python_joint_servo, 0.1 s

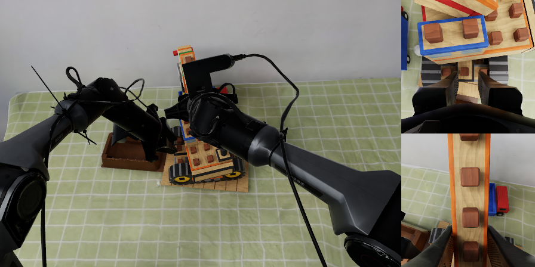R joints 48 112 -96 -40 45 60, 420 36 206, 70 16 -69, 24 -97 1, 31. L joints -10 111 -79 -37 59 -90, 372 105 103, 3 -50 -87, -100 -9 2, 26. Camera 13 -3 711, 54 5 -84, 1 -100 -5
right.servo_j([0.846, 1.959, -1.667, -0.702, 0.780, 1.052])
right.gripper.move(0.031)
left.servo_j([-0.179, 1.939, -1.386, -0.638, 1.027, -1.563])
left.gripper.move(0.026)

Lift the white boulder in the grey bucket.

right.gripper.move(0.027)
left.servo_j([-0.195, 1.950, -1.365, -0.651, 0.968, -1.550])
